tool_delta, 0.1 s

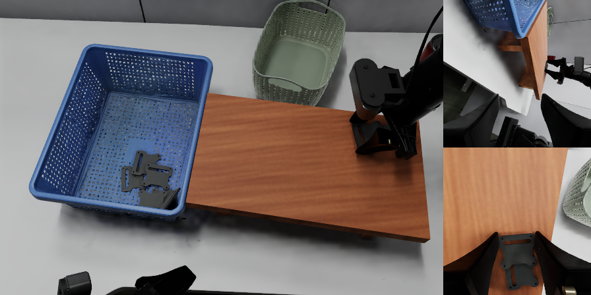R 218 560 331, -39 92 0, -1 0 100, 50. L -54 546 96, 63 44 63, 31 -90 32, 57. Camera 691, 0 88 48, 100 0 0

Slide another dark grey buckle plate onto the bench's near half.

R496500506501499500494 L500500500500500500501
